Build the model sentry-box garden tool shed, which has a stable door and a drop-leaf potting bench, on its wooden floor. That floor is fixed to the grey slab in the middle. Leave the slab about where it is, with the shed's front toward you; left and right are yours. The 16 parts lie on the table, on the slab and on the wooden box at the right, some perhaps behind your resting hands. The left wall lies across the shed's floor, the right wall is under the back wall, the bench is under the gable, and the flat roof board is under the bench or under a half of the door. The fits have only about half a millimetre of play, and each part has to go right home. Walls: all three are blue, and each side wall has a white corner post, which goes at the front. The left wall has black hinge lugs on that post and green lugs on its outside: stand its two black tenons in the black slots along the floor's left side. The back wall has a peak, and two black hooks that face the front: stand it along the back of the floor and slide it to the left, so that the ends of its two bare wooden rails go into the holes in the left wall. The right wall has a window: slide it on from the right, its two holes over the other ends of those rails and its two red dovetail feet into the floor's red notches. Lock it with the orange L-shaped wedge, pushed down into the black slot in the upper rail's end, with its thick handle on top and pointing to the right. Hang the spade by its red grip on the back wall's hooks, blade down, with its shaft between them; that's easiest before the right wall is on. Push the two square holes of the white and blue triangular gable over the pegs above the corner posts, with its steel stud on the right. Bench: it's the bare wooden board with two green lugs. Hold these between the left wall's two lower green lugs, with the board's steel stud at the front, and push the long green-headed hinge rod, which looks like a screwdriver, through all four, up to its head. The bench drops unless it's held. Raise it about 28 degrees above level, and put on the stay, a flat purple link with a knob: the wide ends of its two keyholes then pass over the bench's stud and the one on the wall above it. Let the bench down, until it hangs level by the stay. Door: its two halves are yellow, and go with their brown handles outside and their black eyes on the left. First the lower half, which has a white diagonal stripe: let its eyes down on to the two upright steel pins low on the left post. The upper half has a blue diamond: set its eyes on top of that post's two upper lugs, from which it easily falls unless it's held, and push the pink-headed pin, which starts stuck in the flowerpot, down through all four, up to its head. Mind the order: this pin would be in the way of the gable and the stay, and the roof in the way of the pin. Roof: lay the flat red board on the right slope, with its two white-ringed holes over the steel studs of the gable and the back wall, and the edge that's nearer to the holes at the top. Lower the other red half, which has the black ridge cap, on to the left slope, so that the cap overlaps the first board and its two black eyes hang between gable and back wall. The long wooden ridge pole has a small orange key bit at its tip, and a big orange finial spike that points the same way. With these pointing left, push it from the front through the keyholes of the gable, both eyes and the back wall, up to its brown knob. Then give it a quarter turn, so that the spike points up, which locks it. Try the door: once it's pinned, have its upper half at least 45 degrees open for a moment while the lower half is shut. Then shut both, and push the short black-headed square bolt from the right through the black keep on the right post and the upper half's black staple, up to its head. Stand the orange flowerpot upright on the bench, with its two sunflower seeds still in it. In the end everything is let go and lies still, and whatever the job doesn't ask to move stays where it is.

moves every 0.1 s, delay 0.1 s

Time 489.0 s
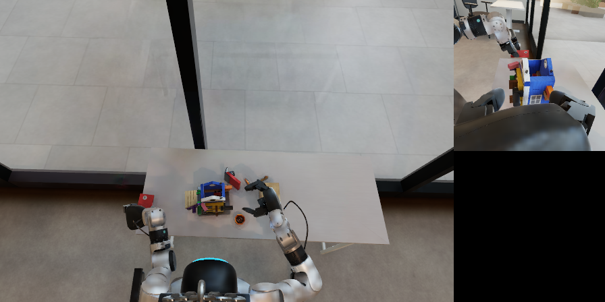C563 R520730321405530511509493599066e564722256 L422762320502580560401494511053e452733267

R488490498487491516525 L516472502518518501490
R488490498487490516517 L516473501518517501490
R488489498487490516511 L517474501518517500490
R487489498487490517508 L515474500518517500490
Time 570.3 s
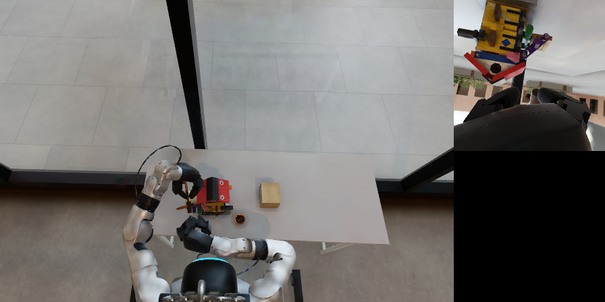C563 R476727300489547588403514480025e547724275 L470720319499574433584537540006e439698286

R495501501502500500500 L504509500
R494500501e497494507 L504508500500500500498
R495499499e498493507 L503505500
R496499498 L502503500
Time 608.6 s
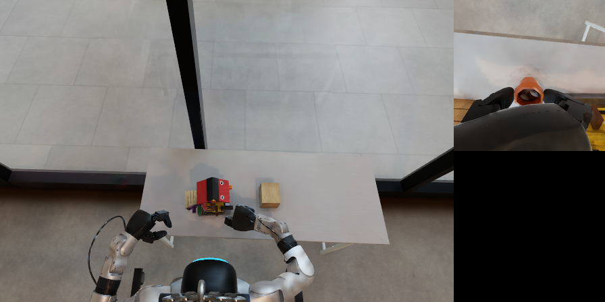C563 R517766309501597525400502494037e560723263 L454725293572569493546459579017e417716231

R498496502
R499497502
R500497502
R499497502
R500498502
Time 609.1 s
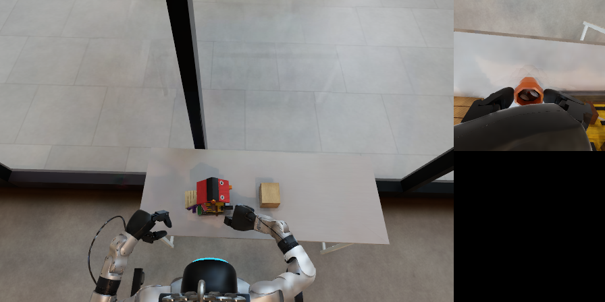C563 R516764309500597525400502493037e560723263 L454725293572569493546459579017e417716231

hold
hold
hold
hold
R502494500 L506491506496496494538
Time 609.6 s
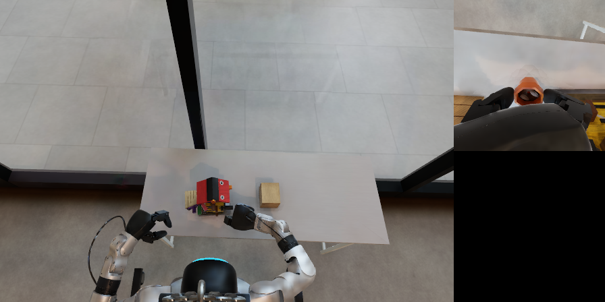C563 R516764310500597525400501493037e561722263 L454725293572569493546459579017e417716232

R505489500 L512481512492493488538
R507480500 L518475516488492483531
R506474501 L519477516486491482520
R506465501 L518482516486491482513
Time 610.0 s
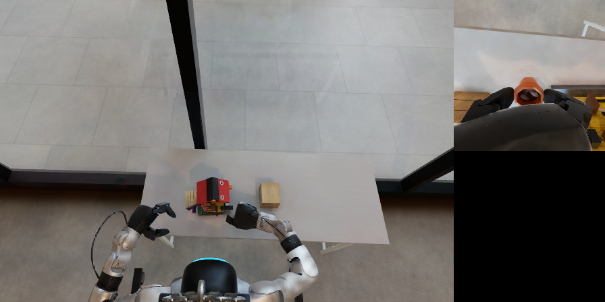C563 R519760310500597525400502494037e562720263 L458719298581559494535461585044e417716237

R505460501 L518486516485491483510
R503471500 L512492510489494488507
R501471499499499501490 L510495508490495490506
R502468500 L510495509491495490505
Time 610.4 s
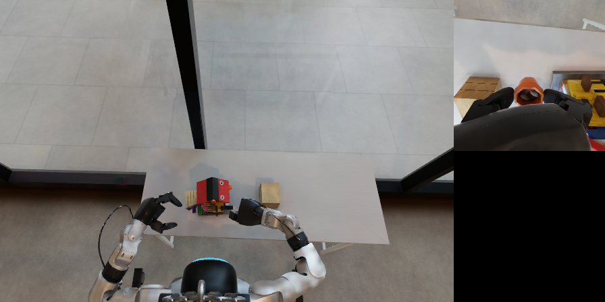C563 R521748311500597525400502494037e565714263 L463714303590543495520468593050e417717245

R503462501 L512493511492495489505
R500461500499499500490 L512495511491495489505
R498460500 L512496511491494488505
R497460500 L512495512491494489505
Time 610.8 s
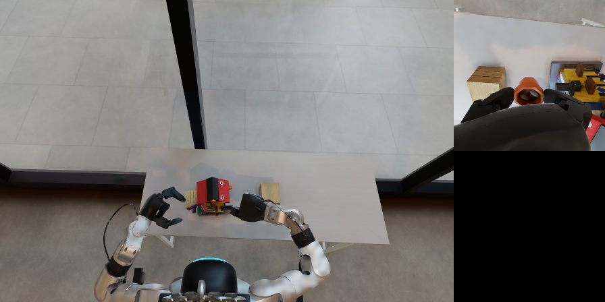C563 R522735312500597525400502493037e567708265 L467711306595531498510474596051e419719251

R493461501498500501490 L513497512490494489500
R489462501 L514498512490495489500
R488465501496500501490 L514499512490495489500
R483470502496501501490 L515500512490495489500
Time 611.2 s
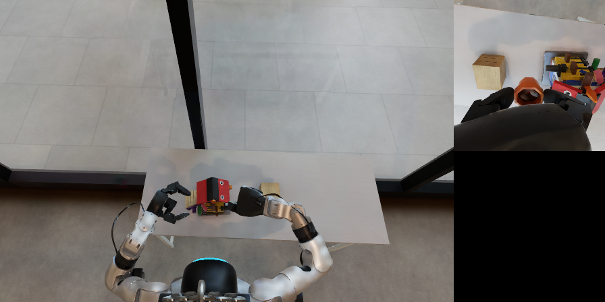C563 R518720312500597526400502491037e566702269 L471710310599517502500483599051e424722258

R476473503496501501490 L516501513490494489500
R473476503497501501490 L516502512490495489500
R469483503497501500490 L517502510493496492500
R467490503497501500490 L517502507495498495500
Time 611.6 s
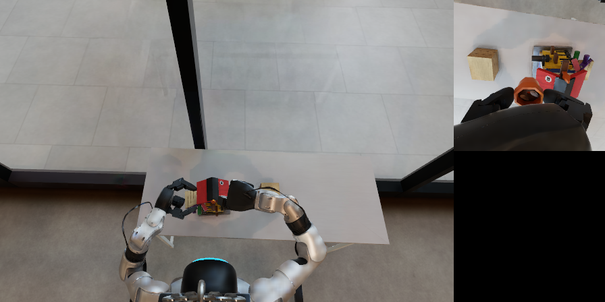C563 R510710313499597524401501489037e561698276 L476709314600504509491494599051e431726263

R468494504497501500490 L516502504497499497500
R477497504 L513502503
R481500504 L509501501
R485503504 L506499500
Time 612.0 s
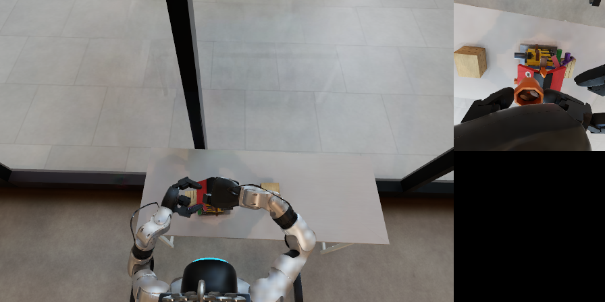C563 R499707313498598522401501488037e555697282 L480710316599500512488499599051e435728265

R486503504 L504499500
R488503504 L504498500
R490502504 L505498499
R491502504 L505498499
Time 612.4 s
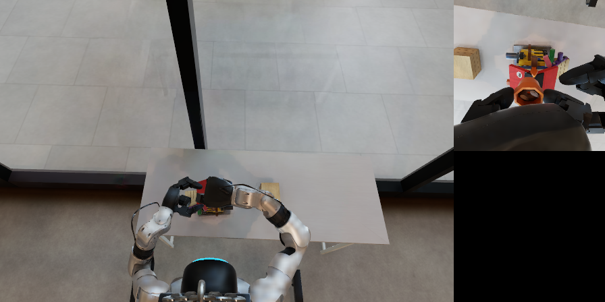C563 R494709314498598521401500489037e552698284 L481711316599500512488499599051e436728266

R492501504 L503499499
R492501504 L502499500
R492501504
R495501503
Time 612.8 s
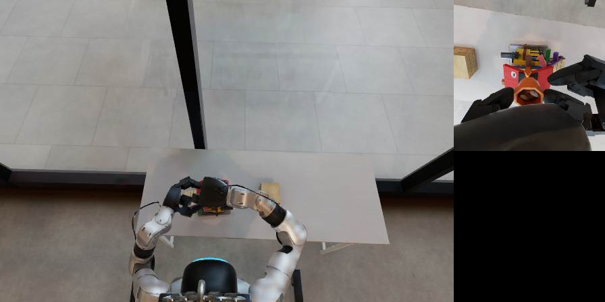C563 R491709314498598521401500488037e550698285 L481710316599500511489498599051e436728266

R498500503
R500500503
R500500503
R500500503
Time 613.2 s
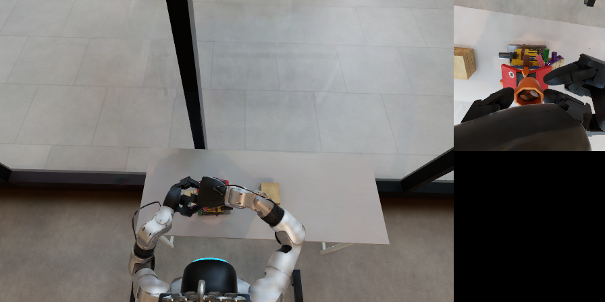C563 R490709314498598520401500489037e549698285 L481710316599500510490498599051e436728266

R500500503
R500499502
R500499502
hold
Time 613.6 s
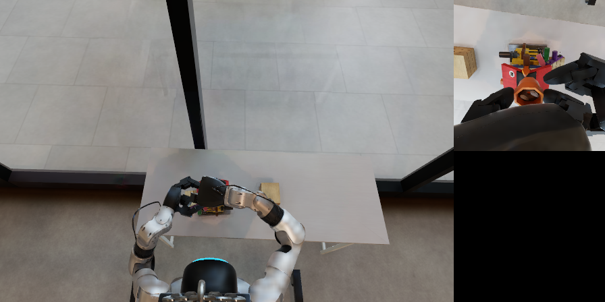C563 R490709314499598521401501490037e549698286 L481710316599500510490498599051e436728266

hold
hold
hold
L505500500499500500500
L510499500498500499500
